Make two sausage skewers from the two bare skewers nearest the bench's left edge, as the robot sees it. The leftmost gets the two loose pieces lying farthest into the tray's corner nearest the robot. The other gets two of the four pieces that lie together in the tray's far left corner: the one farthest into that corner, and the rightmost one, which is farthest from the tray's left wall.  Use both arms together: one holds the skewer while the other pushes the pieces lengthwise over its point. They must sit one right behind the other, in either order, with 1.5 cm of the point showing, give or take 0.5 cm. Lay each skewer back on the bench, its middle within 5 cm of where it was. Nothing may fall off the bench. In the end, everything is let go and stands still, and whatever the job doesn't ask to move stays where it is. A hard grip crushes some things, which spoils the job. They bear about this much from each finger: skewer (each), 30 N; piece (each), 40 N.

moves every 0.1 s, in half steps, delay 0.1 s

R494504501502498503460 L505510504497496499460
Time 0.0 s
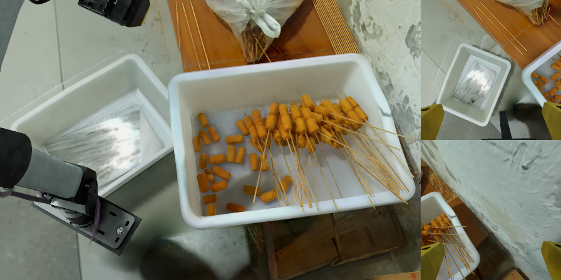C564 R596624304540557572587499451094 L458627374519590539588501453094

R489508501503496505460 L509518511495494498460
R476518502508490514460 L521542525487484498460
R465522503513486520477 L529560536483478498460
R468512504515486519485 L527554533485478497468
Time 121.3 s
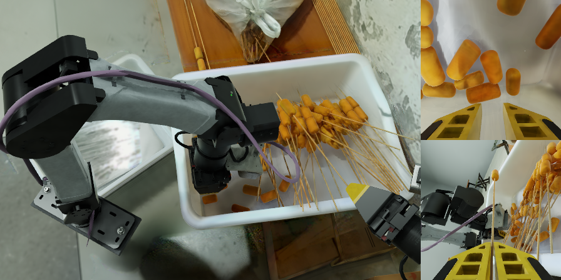C564 R553655305432517572538591514002 L496692320489599490515492402020

L520508478502498492500
L515504478501498493500
L514502481500496496500
L512502480
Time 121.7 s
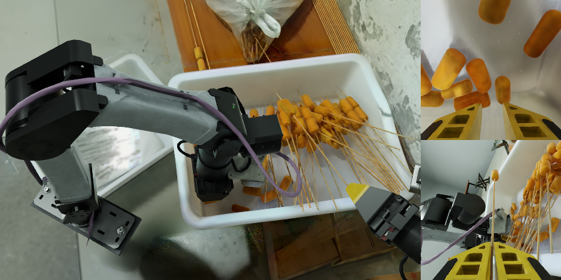C564 R553655305432517572538591514002 L497693317491599491515492401020

L512502480
L512502480
L510502481
L508502486
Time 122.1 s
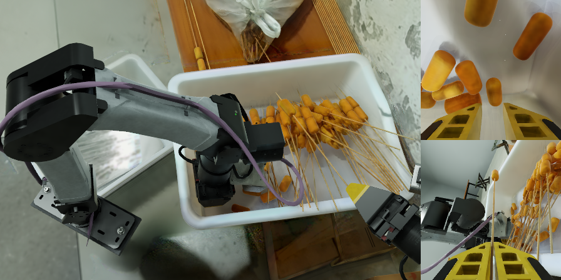C564 R553655305432517572538591514002 L498693314491599491515493401020

L509502491
L508502493
L508502493
L508502493
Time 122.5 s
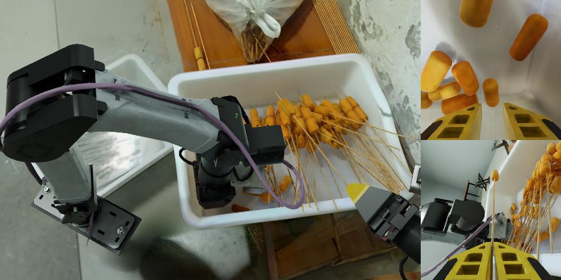C564 R553655305432517572538591514002 L498693314491599491516493401020

L505502493
L503502494
L503500496
hold
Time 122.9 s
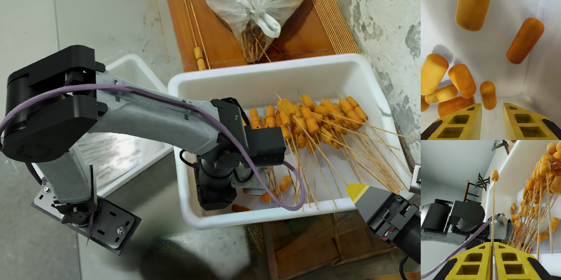C564 R553655305432517572538591514002 L499694313492599491516492402020

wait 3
L502502499
L502506499
L501514497
L501520497
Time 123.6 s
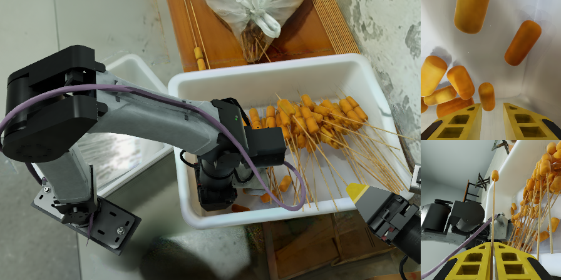C564 R553655305432517572538591514002 L499694313493599491516492402020

L499520498
L502520499
L502518499
L502520499
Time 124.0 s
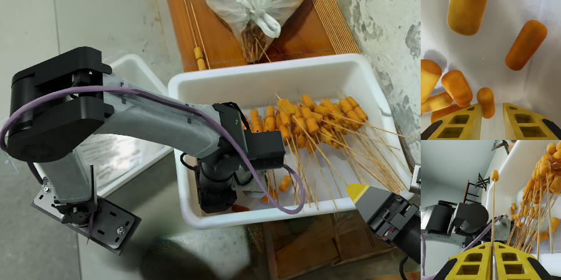C564 R553655305432517572539591514002 L499696313492599490516492402020

L500524500
L499526498
L497524499
L497524499
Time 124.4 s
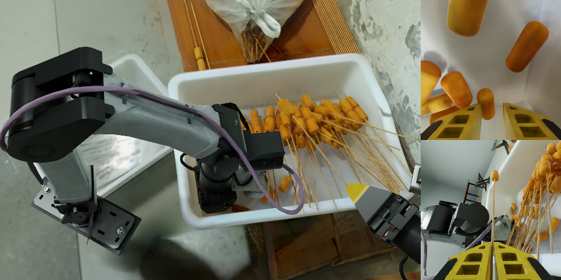C564 R553655305432517572539591514002 L499696313493599490516492402020

L497524499
L497522499
L497522499
L497522499
L499522498
L498522497
L497506499
L497492499
L497492504
L499494507
L499496507
L500496504
L500502504
L500506504
L500508504
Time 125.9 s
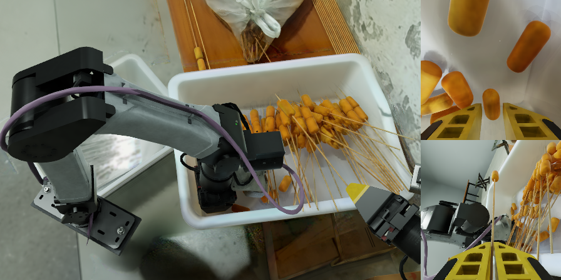C564 R553655305432517572539591514002 L499697313493599491516492402020

L500510504
L497510504
L497508504
L497506504
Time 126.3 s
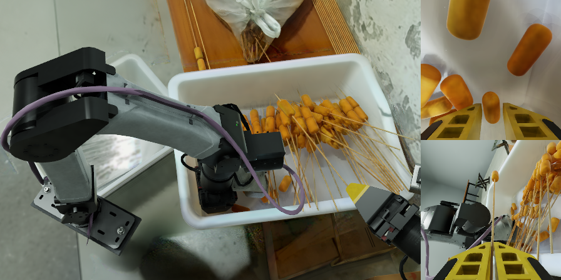C564 R553655305432517572539591514002 L499697313493599491516492402020

L497504504
L497504504
L497504504
L497504504
L497502504
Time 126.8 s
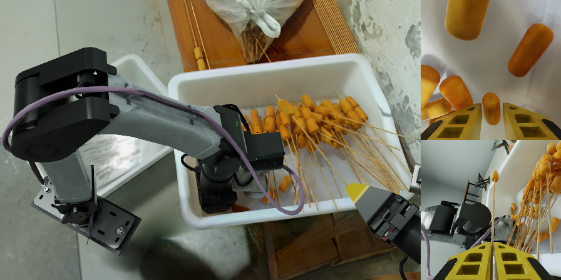C564 R553655305432517572539591514002 L499698313493599490516492402020

hold
hold
hold
hold
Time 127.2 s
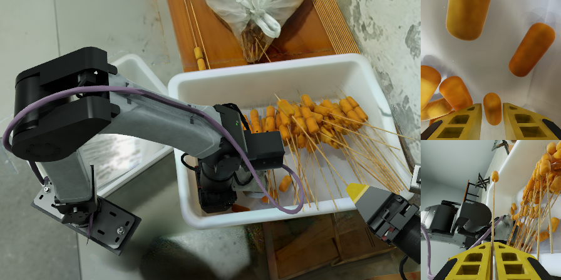C564 R553655305432517572539591514002 L499698313493599490515491402020

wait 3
L499504498
L500506496
L500510496
L501516493
L501514493
L499512494
L496510497
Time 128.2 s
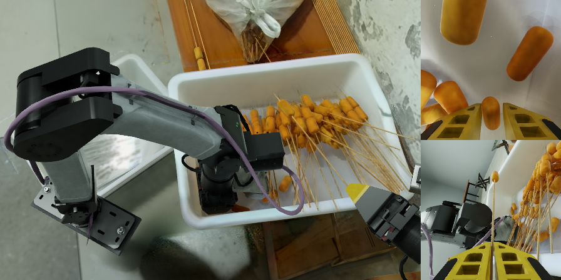C564 R553655305432517572539591514002 L500699313494599489515490402020

L495508496
L494508497
L495506498
L493506499
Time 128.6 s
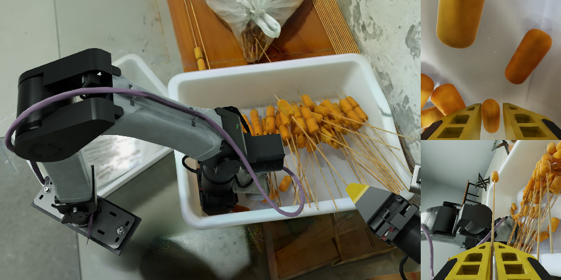C564 R553655305432517572539591514002 L500699312494599490515491402020

L493506499
L493504499
L493504499
L491504500502500503495
L491504500502500503495
L491504500502500503492
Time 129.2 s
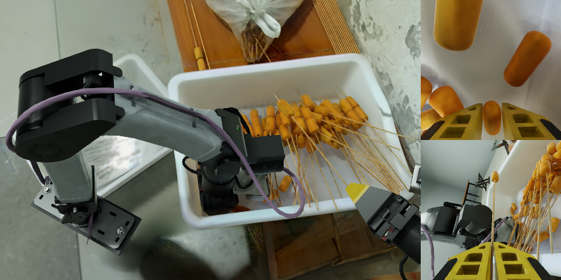C564 R553655305432517572539591514002 L500700312494599490515491402017

L491502500500500504493
L491502500500500504494
L493502499500500504495
L493502499501500502495
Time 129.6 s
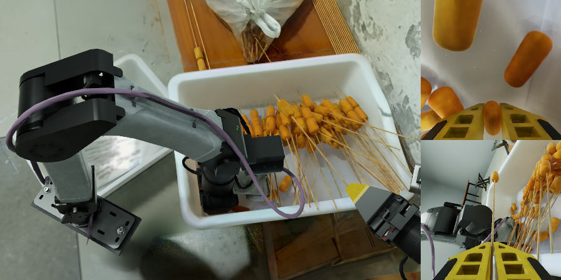C564 R553655305432517572539591514002 L500700312494599490515491402014

L493502499499500503506
L491502500
L491500500
L493500499
L493500499
L493500499
L493500499
L493500499
L493494499
L496488500
L498464501
L501440502
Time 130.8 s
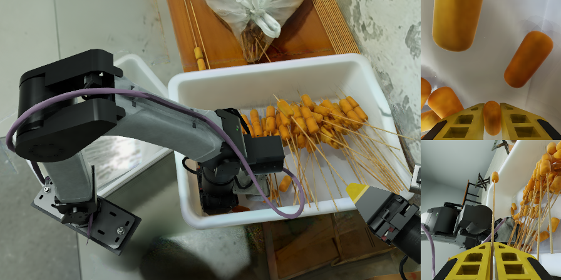C564 R553655305432517572539591514002 L500700312494599490515491402014

L507406508502504499500
L519378514502506492500
L525364525504516486500
L523366533505526484500
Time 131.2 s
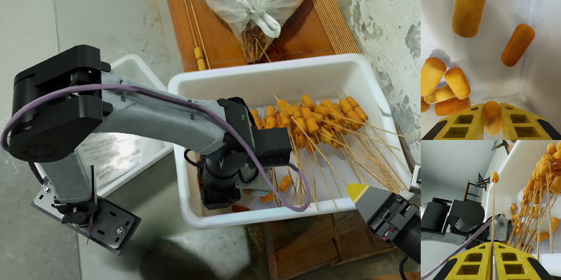C564 R553655305432517572539591514002 L501690313492599490514492401014

L517382543506540483500
L515396547508548482500
L515408556511554478500
L521416562513558474500
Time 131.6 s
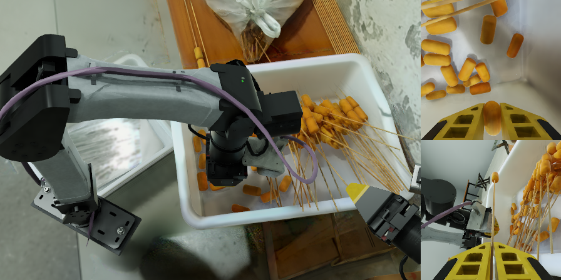C564 R553655305432517572539591514002 L505675321497600495495495400014

L522428572515560473500
L525438582517560472500
L528446587518562471500
L532450590520562470500
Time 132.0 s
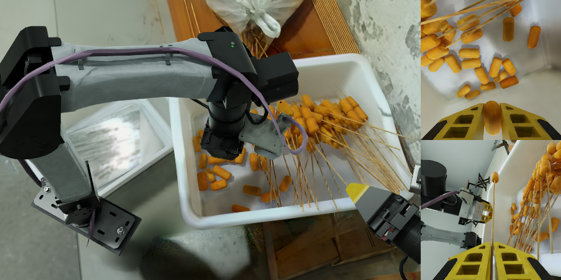C564 R553655305432517572539591514002 L505671333503600499472500404014

L538450593524564469500
L544450595525564468500
L548454595526564469500
L553456592527564471500
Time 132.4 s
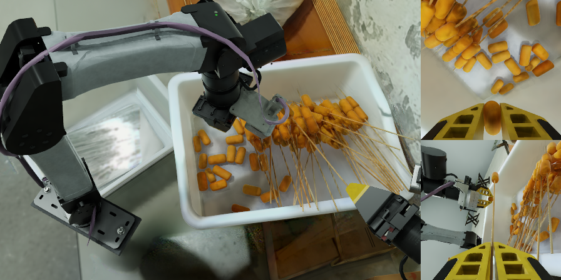C564 R553655305432517572539591514002 L506668345510599504451508413014

L547462563521550477500
L557462549521548477500
L563460538521544477500
L564458537519540476500
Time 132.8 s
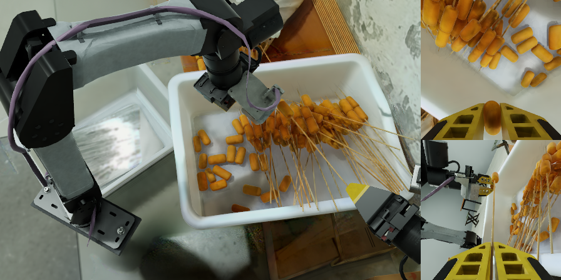C564 R553655305432517572539591514002 L510668354517598509433518428014

L566460532519534476500
L559460524515528478500
L556460519513524479500
L553460514512522480500
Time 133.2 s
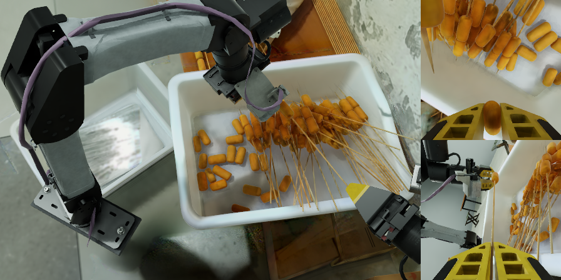C564 R553655305432517572539591514002 L515668358521597512425524439014

L552460512512520480500
L546460509510516481500
L546462509508514482500
L548460508508516482500
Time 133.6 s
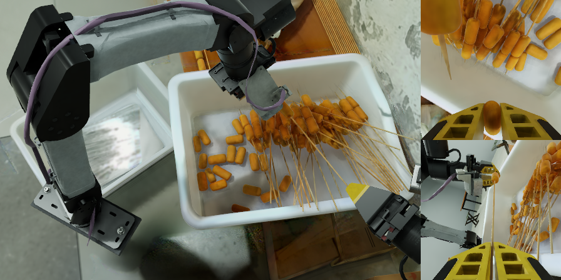C564 R553655305432517572539591514002 L518668360524596513421527444014

L548460508508514482500
L542460506508512482500
L536462503506510483500
L532462505506508483500
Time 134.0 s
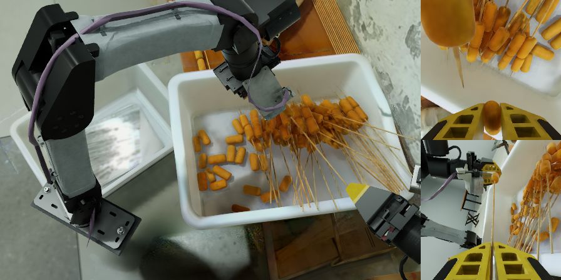C564 R553655305432517572539591514002 L520668360525596514420528448014

L530462504505506484500
L530462504505506484500
L529462502505506484500
L527466503504506486500
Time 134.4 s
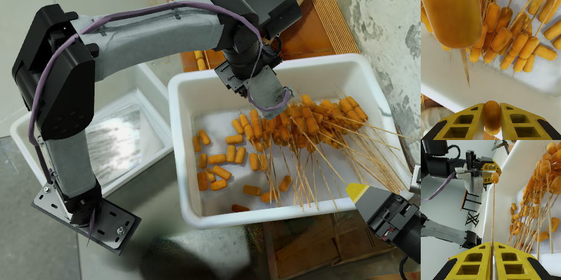C564 R553655305432517572539591514002 L521667361527595514419530449014

L519474501503504489500
L509482500501502493500
L502490499
L499494498
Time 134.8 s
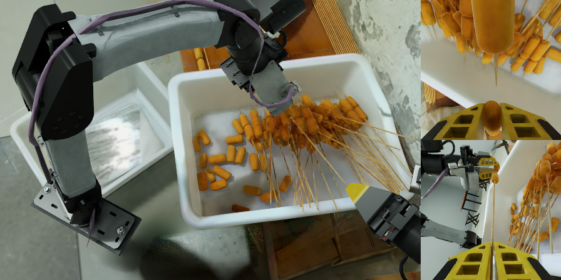C564 R553655305432517572539591514002 L524664361531594515420534451014

L497494499
L498494501
L498494501
L498494501
L497494499
L497496499
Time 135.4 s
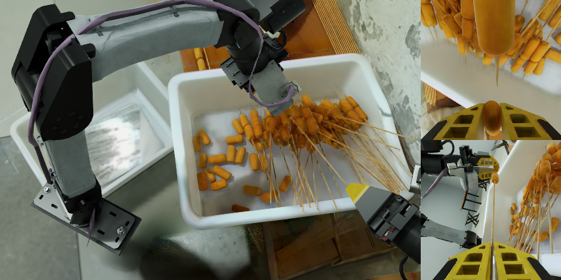C564 R553655305432517572539591514002 L524663361532594514420535451014

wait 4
L498504501
hold
hold
hold
L498502497
L498502492
L498502488
L497502483
L496502481
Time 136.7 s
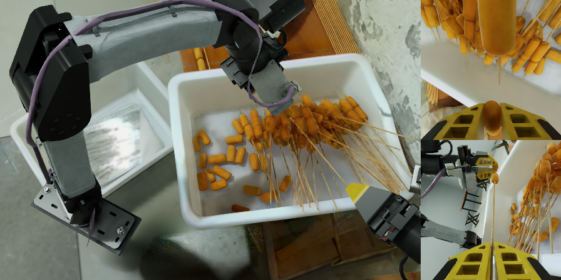C564 R553655305432517572539591514002 L525662360533593515420536452014

L496504484
L495506487
L493510492
L492510493
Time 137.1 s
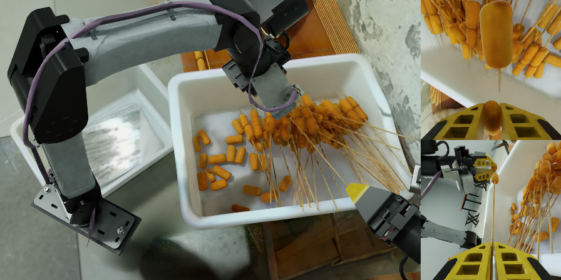C564 R553655305432517572539591514002 L526661358534593514420537453014

L491510496500496504500
L489510497
L490510499
L490510499500496504500
